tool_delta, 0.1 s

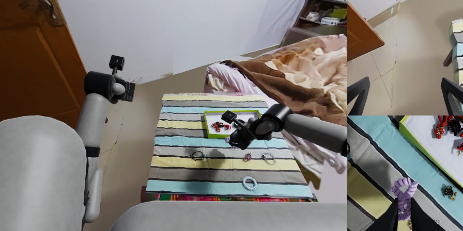R 247 582 405, -23 93 27, 73 -2 68, 14. L -212 416 531, -12 65 75, 98 21 -3, 89. Base. Camera 659, 1 72 69, 100 -1 0

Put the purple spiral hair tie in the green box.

R506533494496505507495 L500500500500500500500 B500500500
